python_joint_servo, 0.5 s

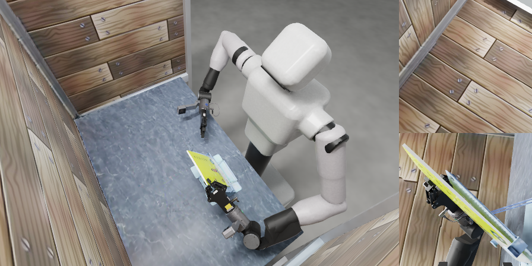R joints -51 62 -9 -98 101 15 66, 216 -198 105, 51 85 10, 14 3 -99, 44. L joints 3 32 15 -91 -64 16 -70, 364 72 216, 21 -91 36, -82 4 57, 7. Camera 570 357 1075, -29 -48 -83, -86 51 0
right.servo_j([-0.887, 1.083, -0.163, -1.713, 1.771, 0.262, 1.143])
right.gripper.move(0.044)
left.servo_j([0.049, 0.557, 0.265, -1.582, -1.122, 0.285, -1.219])
left.gripper.move(0.007)

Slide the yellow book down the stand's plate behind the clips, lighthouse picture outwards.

left.servo_j([0.066, 0.593, 0.300, -1.576, -1.137, 0.246, -1.213])
left.gripper.move(0.000)
